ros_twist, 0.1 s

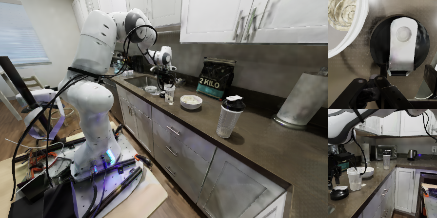R 632 253 255, -1 -1 -100, -29 96 -1, 54. Camera -26 -493 628, 56 65 -51, 76 -65 1

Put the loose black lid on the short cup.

twist: {linear: {x: 0.000, y: -0.003, z: -0.031}, angular: {x: 0.00, y: 0.00, z: 0.00}}
gripper: {position: 0.054}
